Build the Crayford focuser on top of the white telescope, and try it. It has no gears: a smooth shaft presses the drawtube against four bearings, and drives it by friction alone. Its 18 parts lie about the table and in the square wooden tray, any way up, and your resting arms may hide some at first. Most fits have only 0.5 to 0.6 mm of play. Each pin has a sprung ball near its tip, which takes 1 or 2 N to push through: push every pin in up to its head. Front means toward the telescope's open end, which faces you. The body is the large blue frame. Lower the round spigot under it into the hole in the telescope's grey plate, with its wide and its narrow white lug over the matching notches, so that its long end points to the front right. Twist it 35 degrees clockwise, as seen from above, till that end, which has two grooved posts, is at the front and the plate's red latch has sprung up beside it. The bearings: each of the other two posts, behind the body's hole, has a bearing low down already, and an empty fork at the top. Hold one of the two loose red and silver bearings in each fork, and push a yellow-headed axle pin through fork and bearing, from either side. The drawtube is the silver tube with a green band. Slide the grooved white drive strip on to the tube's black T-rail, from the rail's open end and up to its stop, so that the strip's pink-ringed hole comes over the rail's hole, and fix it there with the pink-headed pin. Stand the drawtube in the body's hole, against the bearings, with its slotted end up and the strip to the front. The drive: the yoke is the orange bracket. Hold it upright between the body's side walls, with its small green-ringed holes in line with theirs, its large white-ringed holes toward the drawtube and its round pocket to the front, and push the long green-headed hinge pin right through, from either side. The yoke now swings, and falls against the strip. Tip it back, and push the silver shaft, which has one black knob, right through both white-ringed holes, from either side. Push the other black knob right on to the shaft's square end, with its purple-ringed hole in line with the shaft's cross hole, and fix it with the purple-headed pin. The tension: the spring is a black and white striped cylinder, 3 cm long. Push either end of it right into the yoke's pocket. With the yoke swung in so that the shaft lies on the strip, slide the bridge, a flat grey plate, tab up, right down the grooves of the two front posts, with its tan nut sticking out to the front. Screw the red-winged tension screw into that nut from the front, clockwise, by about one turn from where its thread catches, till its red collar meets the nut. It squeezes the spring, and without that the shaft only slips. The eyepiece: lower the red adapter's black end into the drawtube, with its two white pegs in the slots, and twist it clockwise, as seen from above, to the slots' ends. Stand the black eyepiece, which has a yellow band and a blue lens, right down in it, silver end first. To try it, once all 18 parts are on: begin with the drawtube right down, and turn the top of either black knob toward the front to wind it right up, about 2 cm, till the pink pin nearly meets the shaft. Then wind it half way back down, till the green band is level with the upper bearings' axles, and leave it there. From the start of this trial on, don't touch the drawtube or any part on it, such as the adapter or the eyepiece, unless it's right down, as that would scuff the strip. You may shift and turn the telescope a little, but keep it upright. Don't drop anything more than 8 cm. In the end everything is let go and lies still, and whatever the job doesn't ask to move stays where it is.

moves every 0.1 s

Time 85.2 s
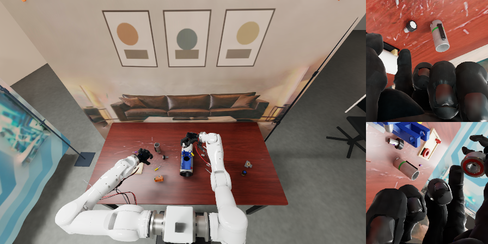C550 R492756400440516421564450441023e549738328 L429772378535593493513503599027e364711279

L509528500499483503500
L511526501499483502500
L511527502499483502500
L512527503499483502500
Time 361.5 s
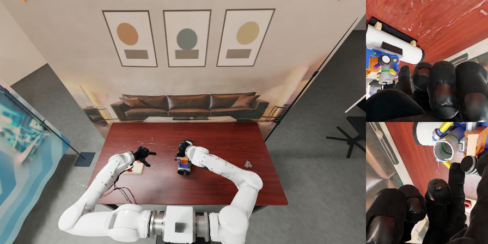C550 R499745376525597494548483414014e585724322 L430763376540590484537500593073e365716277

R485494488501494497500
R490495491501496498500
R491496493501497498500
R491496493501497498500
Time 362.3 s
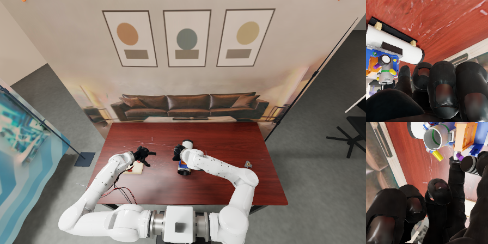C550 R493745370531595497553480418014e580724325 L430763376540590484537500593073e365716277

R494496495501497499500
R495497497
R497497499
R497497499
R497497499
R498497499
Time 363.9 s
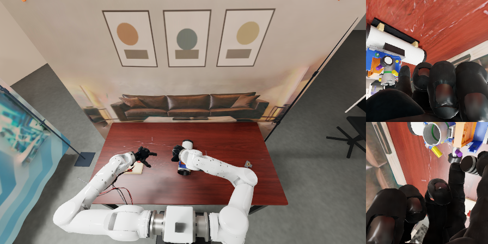C550 R492744369532595498555480419013e579723326 L431764375539590482539501592073e364706280

L496496503e498478504
L494493505e499481502
L494495503e499483501
L494498501e499485500
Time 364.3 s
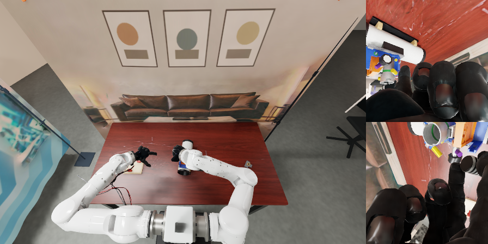C550 R492744369532595498555480419013e579723326 L431763376539591484538500592073e363703281

L496500500
L497499501
Le500493501
L499502499e500494501
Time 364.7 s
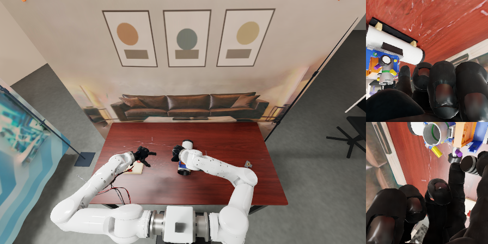C550 R492744369532595498555480419013e579723326 L430763376539590484538500593073e363701281

hold
L500497502
L500502499
L500503498
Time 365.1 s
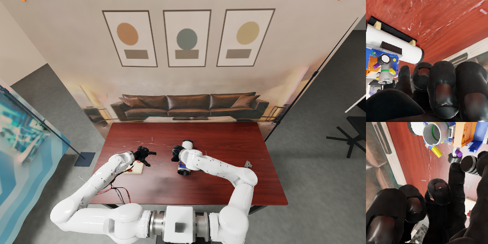C550 R492744369532595498555480419013e579723326 L430762376539591484538500593073e363701281

L500501499
L500500499
hold
hold
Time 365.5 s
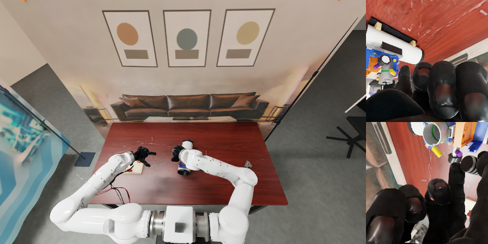C550 R492744369532595498555480419013e579723326 L430763376539591484537500593073e363701281

hold
hold
L502500499499499497460
L504499499497497494460
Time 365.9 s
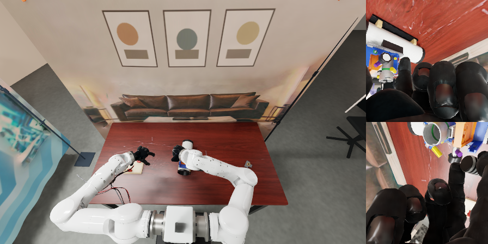C550 R492744369532595498555480419013e579723326 L431762376543589484537500593043e363701281

L505500498495495491478
L507501497494494489500
L508502496494493486500
L509502496493493485500
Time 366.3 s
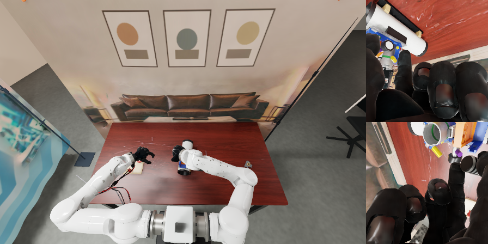C550 R492744369532595498555480419013e579723326 L435761375559578481528501596031e363701281

L509503495492493485500
L510502496492493485500
L511503495492492485500
L511503495493492485500
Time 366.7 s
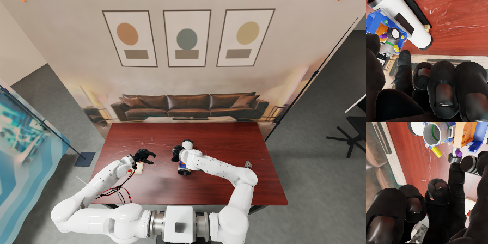C550 R492744369532595498555480419013e579723326 L439760374577561481518507598031e363701280

L513503494492493484500
L512502494492493484500
L513502494493493484500
L514502494493494484500
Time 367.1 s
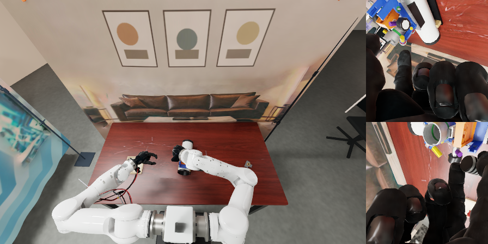C550 R492744369532595498555480419013e579723326 L443760373591540486510514599031e363702280

L515502493492494484500
L515502494492493484500
L515502493492493484500
L515502493492494484500
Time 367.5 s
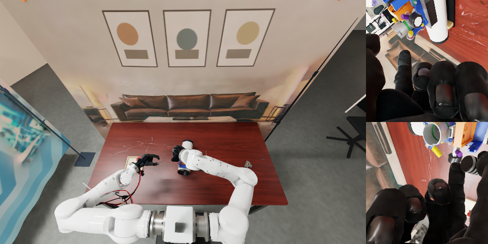C550 R492744369532595498555480419013e579723326 L448760371598517493503523597031e364705281

L516501493492494484500
L516501494493493484500
L516501493493493483500
L516501493492493483500
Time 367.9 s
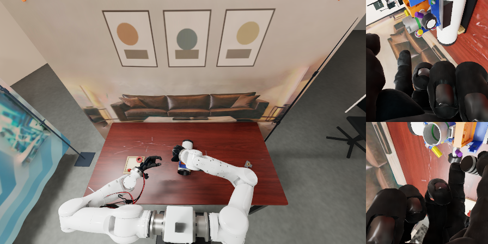C550 R492744369532595498555480419013e579723326 L453759370600494503499533594031e364709282

L517501493492494483500
L517500493492494483500
L516500494492493483500
L517500494493493483500
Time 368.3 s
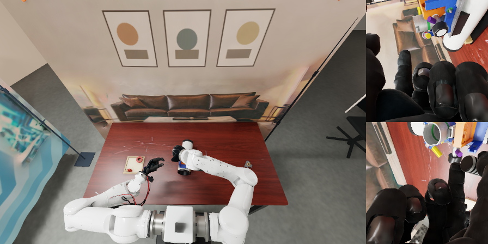C550 R492744369532595498555480419013e579723326 L458758368595472515498543590031e365714283

L517500493493493483500
L517500493492493483500
L517499493492494483500
L517498494493494483500
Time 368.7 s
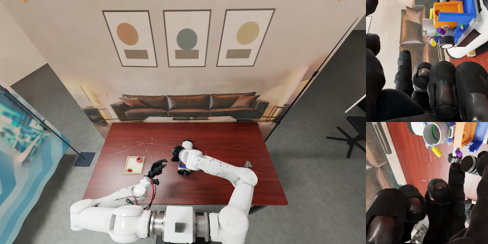C550 R492744369532595498555480419013e579723326 L463758366584454529500553585031e368722284

L517499495493493483500
L518499494492493483500
L518498494492493483500
L517497494493493482500
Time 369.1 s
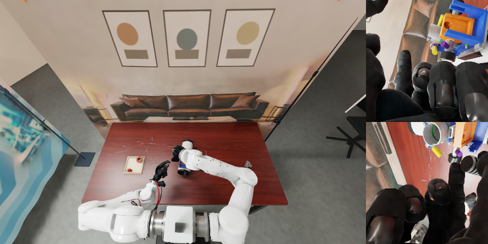C550 R492744369532595498555480419013e579723326 L468757365568441543503561579031e372731285

L517498495493493482500
L518499495492493483500e517525505
L518498495492493483500e519525505
L518495495493493482500
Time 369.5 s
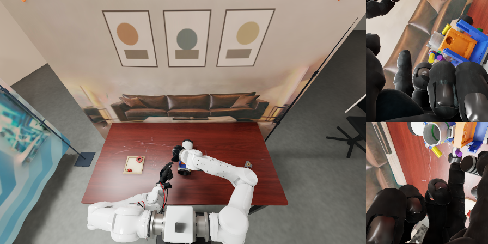C550 R492744369532595498555480419013e579723326 L474757363548433556510568573031e379741286

L517495496493493482500
L517497496493493482500
L517496497493493482500
L517495498493493483500
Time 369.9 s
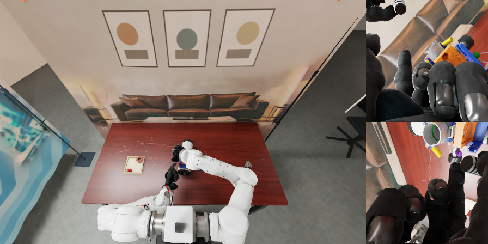C550 R492744369532595498555480419013e579723326 L479755362526431567519572567031e388751285

L511497499496496489500
L509497499496496490500
L507498500495495490500
L509496500496495490500e522517489
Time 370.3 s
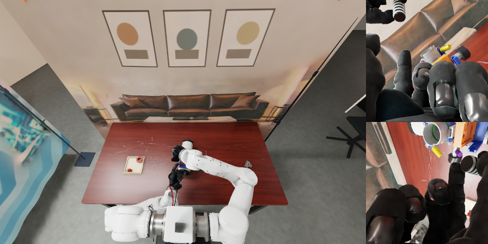C550 R492744369532595498555480419013e579723326 L483754362512433573525573564031e395757284

L511494501497496491500e524517488
L512494502496496491500
L508495502497497494500
L503497501
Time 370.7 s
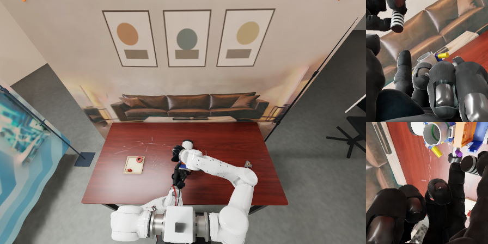C550 R492744369532595498555480419013e579723326 L486752362503435576529573562031e402762282

hold
hold
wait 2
L504495507501500500500
L507489513
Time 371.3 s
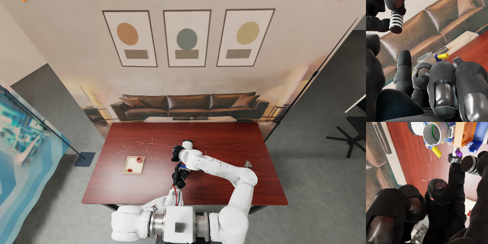C550 R492744369532595498555480419013e579723326 L487752363503435576528574562031e404762282

L507487513
L505488510
L505492508e509504499
L504492507e509504498
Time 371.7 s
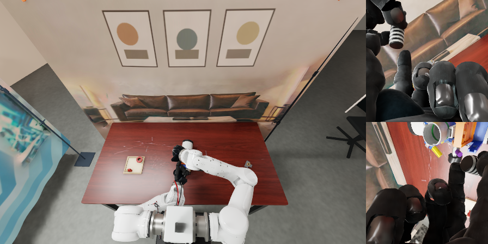C550 R492744369532595498555480419013e579723326 L489748367503434575528573562031e407763284

L502496504
L501498501
hold
hold
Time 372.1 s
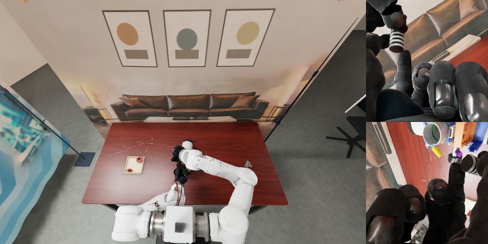C550 R492744369532595498555480419013e579723326 L490747368503435576529573562031e408764284

L500500500501500500479
L500500500501500500479
L500500500500500500493
hold
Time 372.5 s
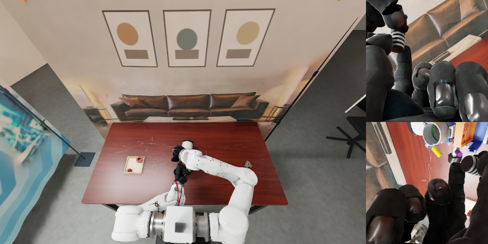C550 R492744369532595498555480419013e579723326 L489747368503434575528573563013e408764284

hold
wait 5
R501500500500500500521
R500500500500500500521
R500500500500500500511
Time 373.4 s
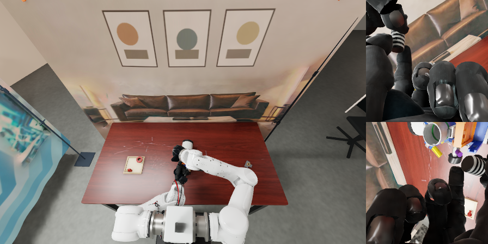C550 R492744370532595498555480419026e579723326 L490747368503434575529573562013e408764284

hold
hold
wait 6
Re493513498
Re486526495
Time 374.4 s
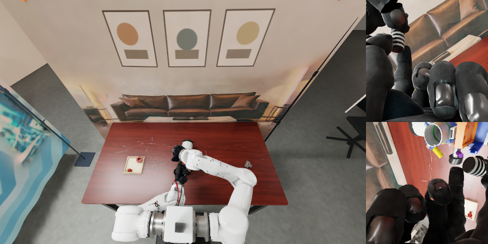C550 R492744370533595499555480419027e578725326 L490747368503434575529573562013e408764284

R499501498
hold
hold
hold
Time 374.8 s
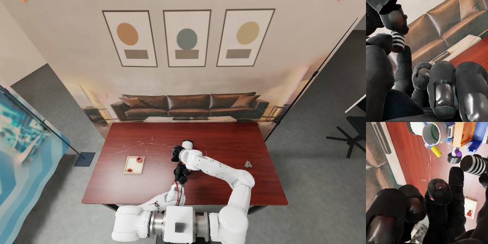C550 R492744369532595498555480419027e577729325 L490747368503434575529573562013e408764284

hold
hold
hold
hold
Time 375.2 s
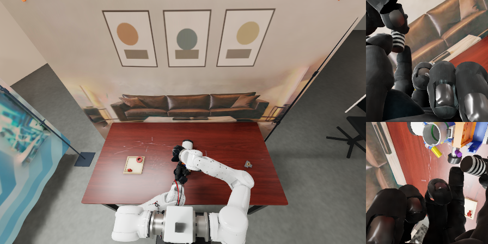C550 R492744369532595498555480419027e576729325 L490747368503434575529573562013e408764284

R497494501500500500540
R495488501500500500540
R492480501500500500526
R491475500500500500509
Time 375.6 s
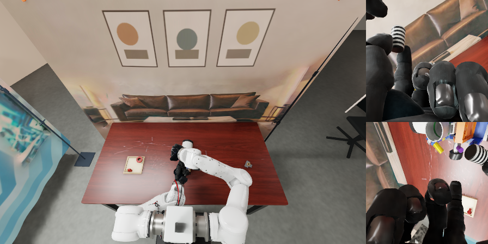C550 R490739369532595498555479419071e574728327 L490747368503434575529573562013e408764284

R507473501500502504500
R524474503499504507500e527485493
R537485505499505508500e540490482
R539493505499505508500
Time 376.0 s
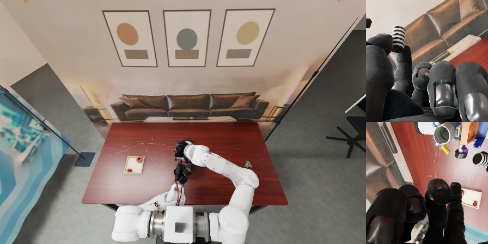C550 R499731370523597495553483417073e582724324 L490747368503434575529573562013e408764284

R539499503498505509500
R525500502499503506500
R526502502499503505500
R530502501498503507500
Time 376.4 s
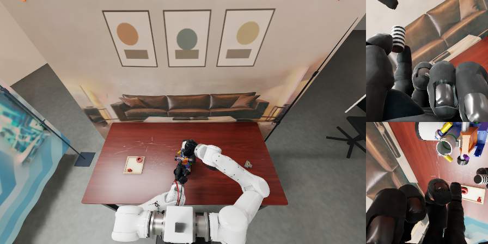C550 R510731370513599493551487415073e593725314 L490747368503434575529573562013e408764284

R540502504498505508500
R525502502499504505500
R525505502499504505500
R530507501498503508500
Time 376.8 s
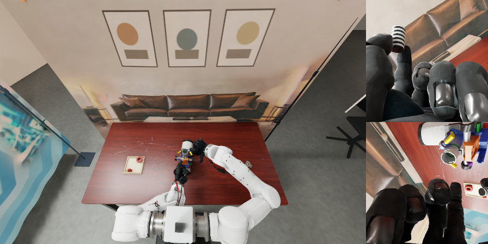C550 R521732371503600491549491413073e602724302 L490747368503434575529573562013e408764284

R540509503497505509500
R526507502498504505500
R525512502498504505500
R528516502498504508500
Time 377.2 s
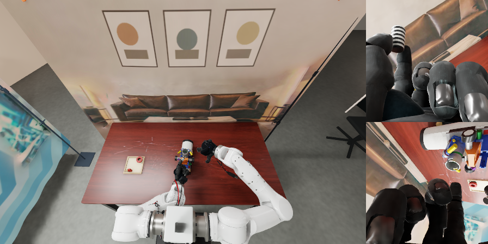C550 R532735371492599490545495411073e609720289 L490747368503434575529573562013e408764284

R537521503497506508500
R524514501498504504500
R521518500498504505500
R522523501498504508500
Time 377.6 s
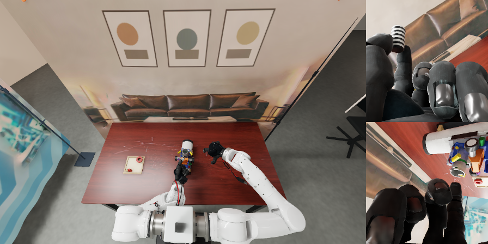C550 R541741372481598490541498409073e614713278 L490747368503434575529573562013e408764284

R531531502496506508500
R520521501497504505500
R516521500497504505500
R513521501498503507500
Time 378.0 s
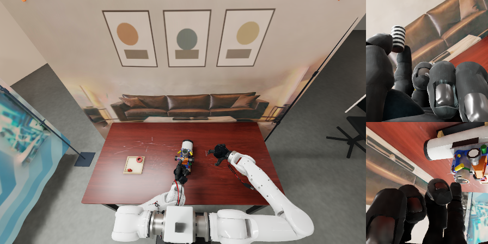C550 R548749372471595488537500407073e615706273 L490747368503434575529573562013e408764284

R516525501497504506500
R512521500498503504500
R508513500499502502500
R507511500499502502500
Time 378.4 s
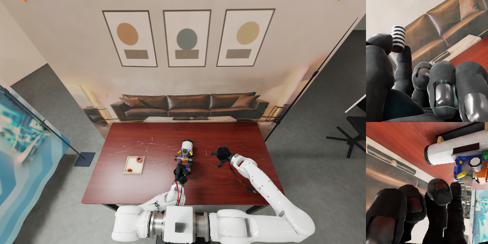C550 R551756372465593488534500406073e616705271 L490747368503434575529573562013e408764284

R506511500499502503500
R506511500499502502500
R505509500499502502500
R504508501
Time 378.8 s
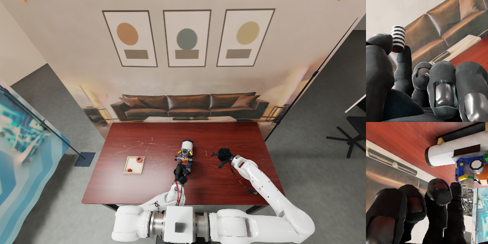C550 R553759372462592488532501405073e616705271 L490747368503434575529573562013e408764284

R504509501499501502500
R504508500
R503507500499501502500
R502504500
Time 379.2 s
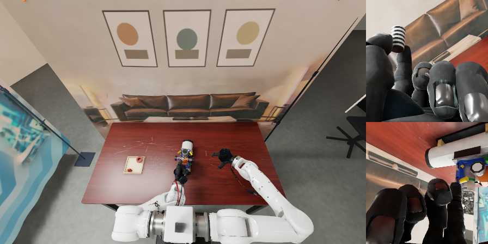C550 R554762372460591487531501405073e615707271 L490747368503434575529573562013e408764284

R501502500
hold
hold
L500503500497500498500
L500506500494499496500
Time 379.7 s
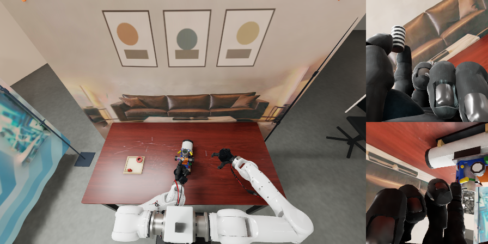C550 R554762372459590487531501405073e615707271 L490748368502436577530574560013e409764284

L500508500491498494500
L500510500489497492500
L500513500487497491500
L501515500486497490500e517507485
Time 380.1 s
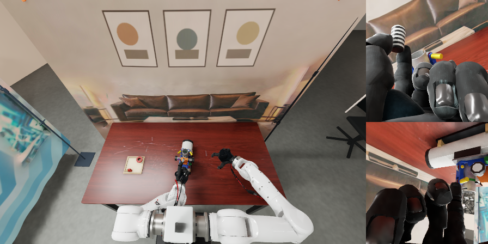C550 R554762372459590487531501405073e615707271 L490753368494450587535580548013e412765282

L501515500485497490500e519508483
L501517500484497489500
L500516500485497489500
L500515501486496490500
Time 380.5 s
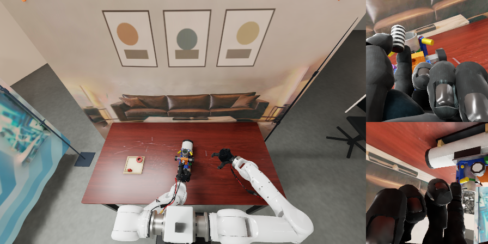C550 R554762372459590487531501405073e615707271 L491761368486472595545584531013e418768278

L500516502485496490500e520505489
L500516502485497489500e522505488
L500518502484496489500
L500518503484496490500
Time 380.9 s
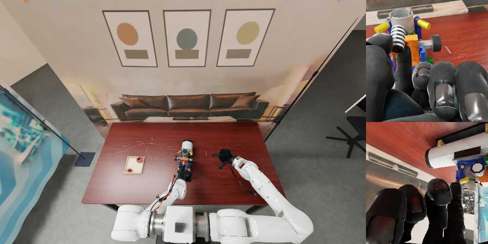C550 R554762372459590487531501405073e615707271 L491768368480497598555582514013e425769275

L500517504485497490500
L499515506487497490500
L499508505492497494500
L499506505493497496500
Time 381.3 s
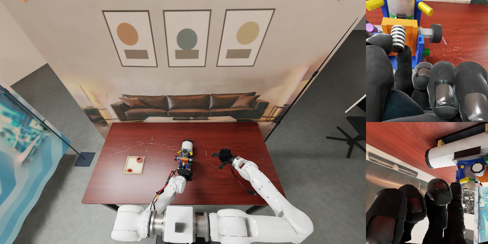C550 R554762372459590487531501405073e615707271 L491774369477515596563577503013e430769276

L501508505492498495500
L500507506492498495500
L499505505495499496500
L500503506496499497500
